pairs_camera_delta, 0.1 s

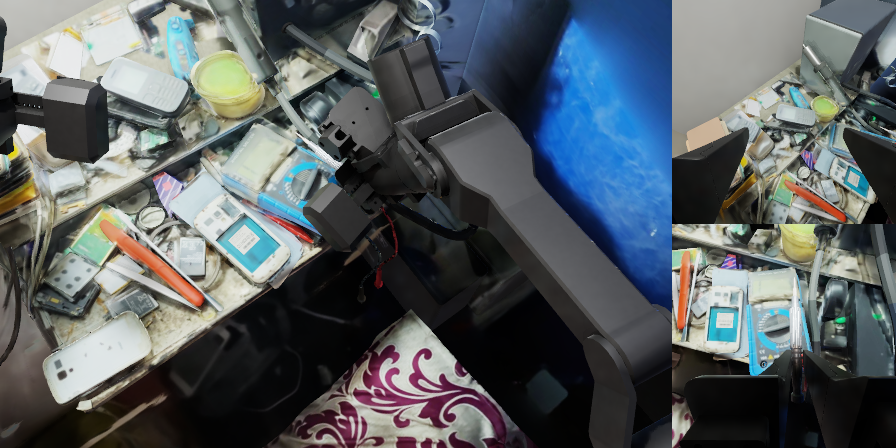R 18 -56 748, -42 0 91, 64 -71 30, 9. L -268 -125 600, 11 -46 88, 99 16 -4, 86. Camera 785, 0 -38 -92

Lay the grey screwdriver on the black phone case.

R: position x=+59 y=-30 z=+17 rotation rx=-0.1 ry=+1.3 rz=+3.4 grip=-7 | L: position x=+0 y=+0 z=+0
